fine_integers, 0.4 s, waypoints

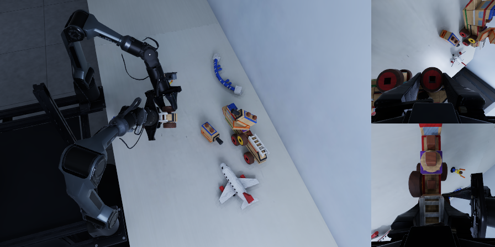R 253 17 162, 40 43 -81, 19 83 53, 31. L 307 56 165, 17 -58 -80, 72 -48 50, 51. Camera 180 -662 1129, 15 54 -83, 97 -26 0
25308,1682,16219,4239,26630,7228,3133,30675,5574,16505,22628,10547,-1274,5131

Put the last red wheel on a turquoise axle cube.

25655,3271,18336,3739,26006,8234,1834,29214,4243,15628,22827,10396,-1915,4026
